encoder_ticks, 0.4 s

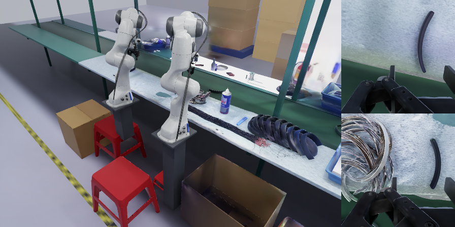R joints 9 4 26 -131 1 134 26, 418 8 913, -4 5 -100, -12 99 5, 70. L joints 11 26 35 -111 -21 131 42, 443 735 873, 0 0 -100, -25 97 0, 71. Camera -917 -1127 1675, 60 59 -54, 70 -71 0
2153,2095,2346,561,2062,3574,2345,70,2172,2345,2452,781,1812,3540,2522,71

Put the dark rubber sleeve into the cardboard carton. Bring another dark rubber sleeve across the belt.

2232,2247,2339,678,1914,3591,2454,70,2172,2345,2452,781,1812,3540,2522,70
